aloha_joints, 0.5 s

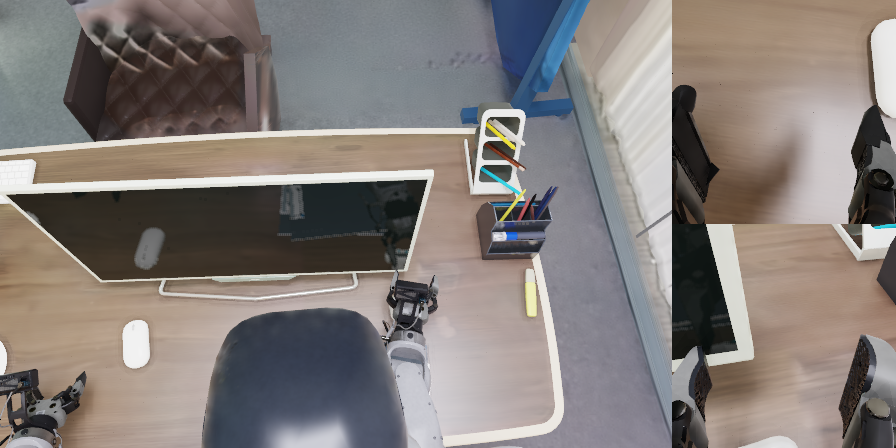R joints -103 -95 84 -98 -93 19 -7, 442 -228 104, 96 -23 -14, -23 -97 1, 82. L joints 120 -79 -137 -105 58 -33 -29, 255 554 109, 80 11 -59, 14 -99 0, 86. Camera 74 -37 1248, 41 -1 -91, -6 -100 -1
[2.100, -1.381, -2.399, -1.841, 1.009, -0.580, -0.511, 0.71, -1.794, -1.665, 1.464, -1.702, -1.630, 0.325, -0.122, 0.68]

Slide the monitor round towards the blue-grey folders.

[2.100, -1.381, -2.399, -1.841, 1.009, -0.580, -0.511, 0.71, -1.702, -1.652, 1.471, -1.663, -1.628, 0.315, -0.066, 0.68]
